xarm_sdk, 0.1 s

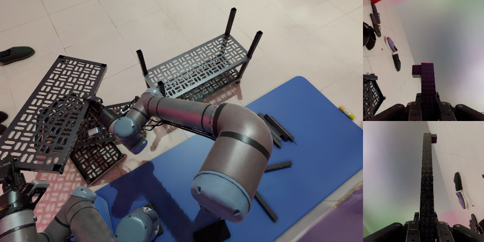R 540 166 323, 94 33 9, -3 36 -93, 22. L 369 428 416, 100 -5 -8, 6 -30 95, 22. Camera -2 24 1003, 34 -20 -92, -51 -86 0
right.set_servo_cartesian([539.9, 166.2, 323.5, -84.2, 20.2, -68.7])
right.set_gripper_position(211)
left.set_servo_cartesian([369.3, 427.9, 416.4, 94.6, -17.3, 85.8])
left.set_gripper_position(217)

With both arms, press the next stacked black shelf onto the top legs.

right.set_servo_cartesian([540.1, 150.8, 344.5, -84.2, 20.3, -71.7])
right.set_gripper_position(4)
left.set_servo_cartesian([381.6, 420.9, 435.5, 94.6, -17.2, 83.3])
left.set_gripper_position(0)
